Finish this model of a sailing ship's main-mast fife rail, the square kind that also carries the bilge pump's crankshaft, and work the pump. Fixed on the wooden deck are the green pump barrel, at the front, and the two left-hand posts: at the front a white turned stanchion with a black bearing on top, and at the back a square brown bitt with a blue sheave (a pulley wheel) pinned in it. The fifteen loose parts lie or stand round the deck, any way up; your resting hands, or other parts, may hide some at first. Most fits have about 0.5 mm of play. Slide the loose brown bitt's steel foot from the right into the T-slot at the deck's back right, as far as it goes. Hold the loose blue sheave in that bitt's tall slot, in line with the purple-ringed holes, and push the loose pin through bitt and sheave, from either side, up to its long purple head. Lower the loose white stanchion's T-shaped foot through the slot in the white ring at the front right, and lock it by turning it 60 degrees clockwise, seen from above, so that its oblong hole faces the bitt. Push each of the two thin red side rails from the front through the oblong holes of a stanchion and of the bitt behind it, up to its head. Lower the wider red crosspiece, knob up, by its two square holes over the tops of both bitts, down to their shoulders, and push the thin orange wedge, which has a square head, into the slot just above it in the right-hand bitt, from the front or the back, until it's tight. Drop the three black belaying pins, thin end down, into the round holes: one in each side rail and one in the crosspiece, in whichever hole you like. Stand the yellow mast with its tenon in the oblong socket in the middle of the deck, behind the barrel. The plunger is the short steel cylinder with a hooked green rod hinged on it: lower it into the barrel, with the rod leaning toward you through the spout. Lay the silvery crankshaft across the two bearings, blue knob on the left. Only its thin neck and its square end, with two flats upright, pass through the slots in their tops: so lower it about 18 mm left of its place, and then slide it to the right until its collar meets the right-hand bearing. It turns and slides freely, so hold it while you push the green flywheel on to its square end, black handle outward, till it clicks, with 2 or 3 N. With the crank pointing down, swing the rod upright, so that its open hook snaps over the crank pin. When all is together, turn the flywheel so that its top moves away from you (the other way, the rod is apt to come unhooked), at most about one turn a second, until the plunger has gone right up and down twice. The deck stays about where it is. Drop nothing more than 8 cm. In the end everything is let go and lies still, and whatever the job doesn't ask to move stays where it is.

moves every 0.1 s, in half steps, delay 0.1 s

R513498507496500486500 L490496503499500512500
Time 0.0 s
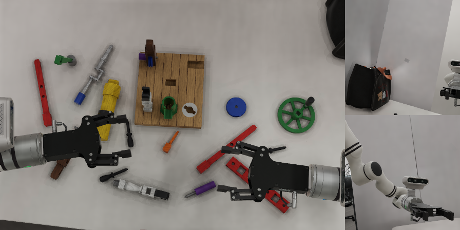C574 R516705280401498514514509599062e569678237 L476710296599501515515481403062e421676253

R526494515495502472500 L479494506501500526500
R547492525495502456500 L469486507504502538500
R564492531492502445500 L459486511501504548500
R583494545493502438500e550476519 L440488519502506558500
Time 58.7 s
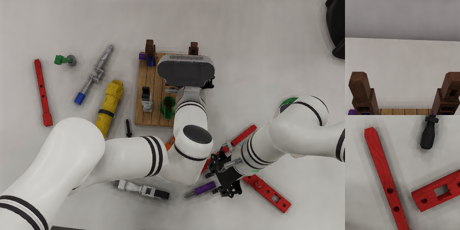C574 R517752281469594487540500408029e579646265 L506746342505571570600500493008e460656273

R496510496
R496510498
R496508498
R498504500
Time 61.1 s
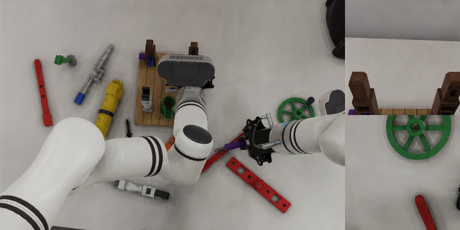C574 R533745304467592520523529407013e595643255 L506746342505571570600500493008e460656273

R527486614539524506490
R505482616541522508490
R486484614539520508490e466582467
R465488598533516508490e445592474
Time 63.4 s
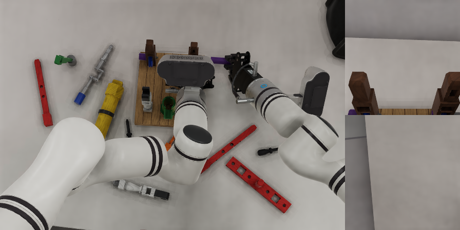C574 R526744346471567569495571429014e577669247 L506746342505571570600500493008e460656273

hold
R494502499
R492502499
R490500499
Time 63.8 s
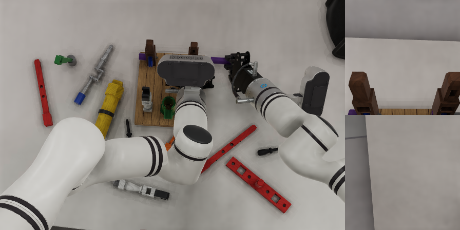C574 R526744346471567569495571429014e577669247 L506746342505571570600500493007e460656273

R492500501
R490500501
R490500501
R490500501
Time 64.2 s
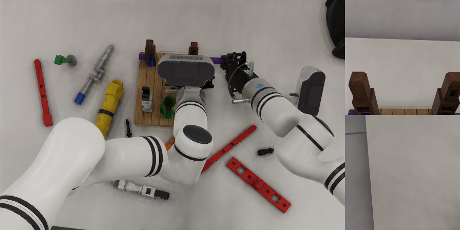C574 R524744346471567569496571429014e576669248 L506746342505571570600500493007e460656273

R488498499
R490498499
R496500500
hold
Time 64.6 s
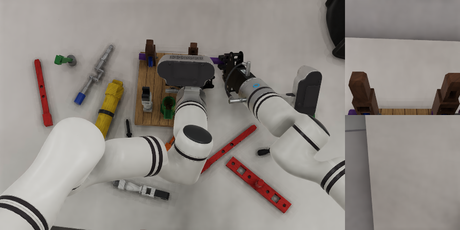C574 R523744346471567569496571429014e575670248 L506746342505571570600500493007e460656273

hold
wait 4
L500500500500500500514
hold
hold
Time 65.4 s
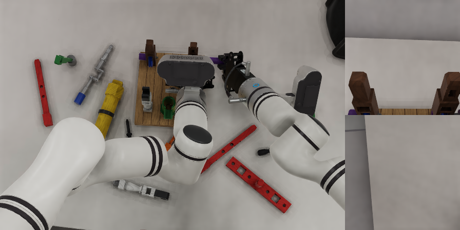C574 R523744346471567569495571429014e575669248 L506746342505571570600500493013e460656273

L500500500500500500492
L500500500500500500490
L500500500500500500494
hold
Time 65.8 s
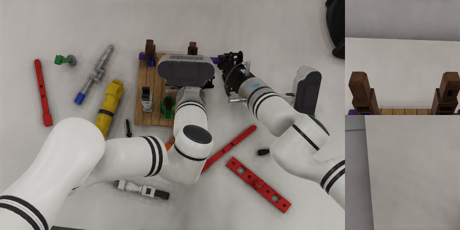C574 R523744346471567569495571429014e575670248 L506746342505571570600500493011e460656273

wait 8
R494500501
R488500501
R488500501
R490500499
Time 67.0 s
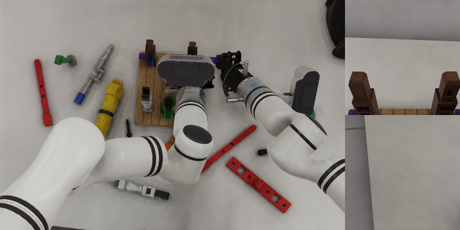C574 R521744346471567569495571429014e574670248 L506746342505571570600500493010e460656273

R492500501
R490500499
R488500499
R484498500
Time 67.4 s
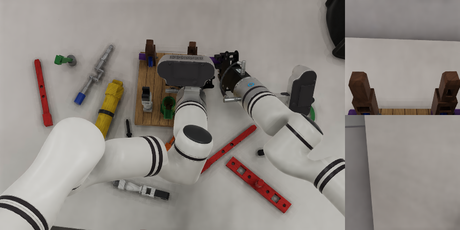C574 R520744346472567569495571429014e572670248 L506746342505571570600500493010e460656273

R484498500
R486498498
R486498498
R486498498
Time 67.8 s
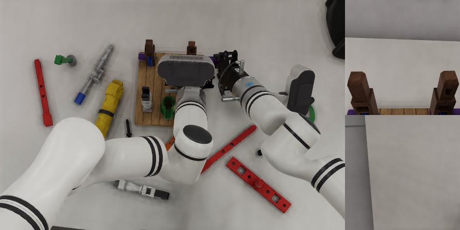C574 R520744347472567569495571429014e572670248 L506746342505571570600500493010e460656273

R488498497
R488498497
R488498497
R488498497
R488498497
R488498497
R490498497
R490498497
R490498497
R490498497
R492498499
R496500498
R496498498500500500514
R494498499500500500509
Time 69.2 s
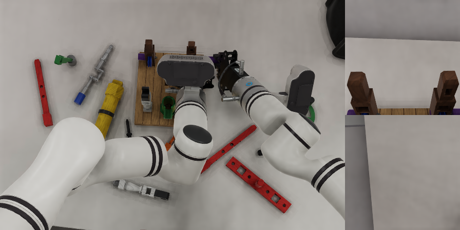C574 R519744347472567569495570429016e572670248 L506746342505571570600500493011e460656273

hold
R512504501
R512504501
R512504501
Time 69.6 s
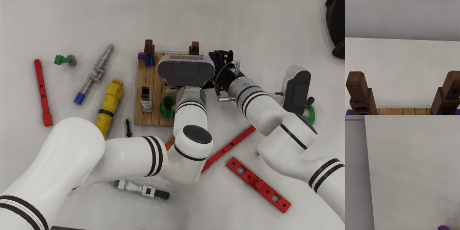C574 R518744346471567569495571429023e571671248 L506746342505571570600500492011e460656273

R508504501
R506502499
hold
hold
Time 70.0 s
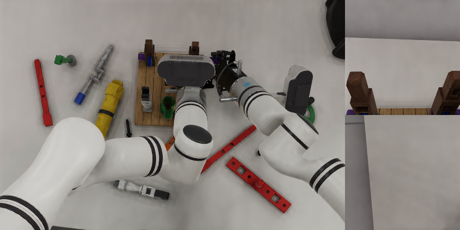C574 R519744346472567569495570429023e571671248 L506746342505571570600500492011e460656273

hold
R503490490
R506480479
R511472471
R516468464
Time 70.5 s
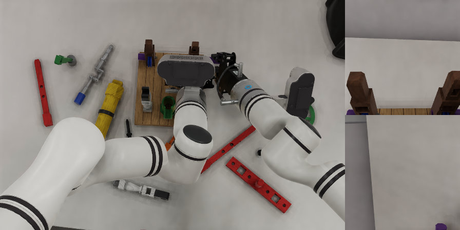C574 R519741343471567569495571429023e574671246 L506746342505571570600500493011e460656273

R522484481497496492500
R528502501496492484500
R526506513498488482477e507480525
R520508516498488484477
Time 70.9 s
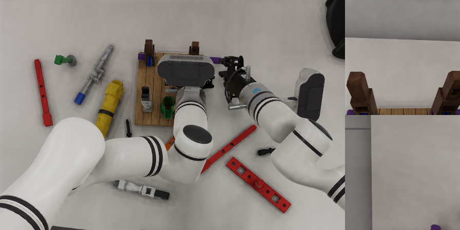C574 R523739341473570566503570428017e579669246 L506746342505571570600500493011e460656273

R518512516498490486489
R514508519498488486500
R516508518498488486500
R516506520498486486500
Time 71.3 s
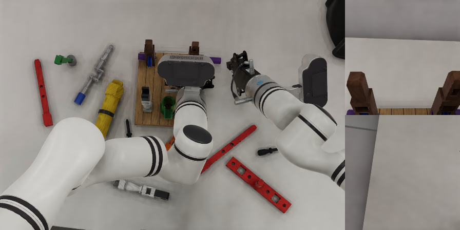C574 R527741344476574563517567428000e579665251 L506746342505571570600500493011e460656273

R506512515499488488500
R494512517499492490500
R477512509500494496500
R466508504
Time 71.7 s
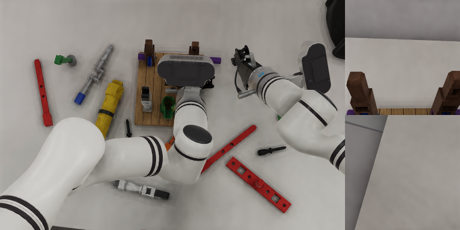C574 R529744347478576561527564429000e577661256 L506746342505571570600500493011e460656273

R472506499
R478502498
R482498500
R486500500
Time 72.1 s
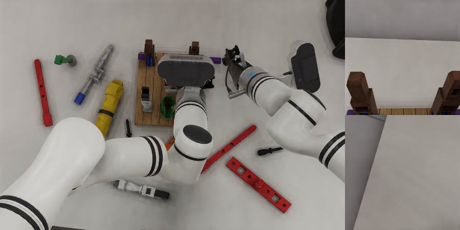C574 R525745347477576561528565429000e573662257 L506746342505571570600500493011e460656273

R484500502
R484500500
R484500498
R484500498
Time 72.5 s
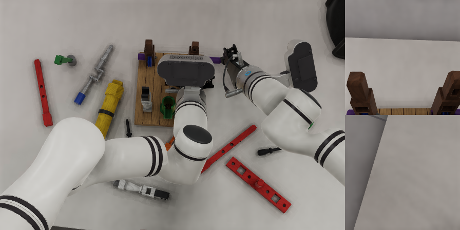C574 R524745348478576561528565429000e572662258 L506746342505571570600500493011e460656273

R496500496
R504498496
R510500495
R510500499
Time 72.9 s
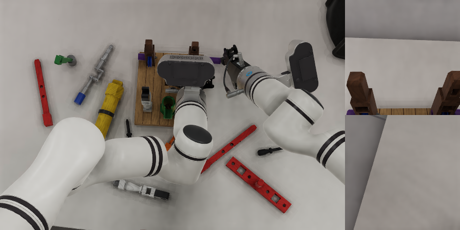C574 R524745347477576561528565429000e573661258 L506746342505571570600500493011e460656273

R516492498
R522484498
R520492498e513502493
R510500499e501506494
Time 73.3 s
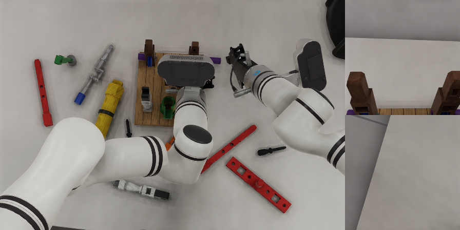C574 R528743347477576561528565429000e576661257 L506746342505571570600500493011e460656273

R496502496
R496502496
R496500498
R496500498
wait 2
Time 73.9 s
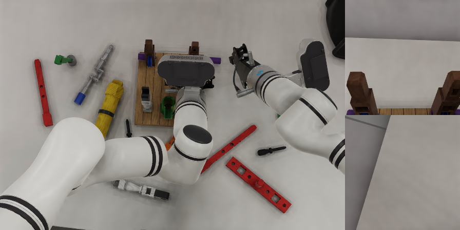C574 R528743347477576561528565429000e577661256 L506746342505571570600500493011e460656273

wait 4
L500500500500500500505
L500500500500500500505
hold
hold
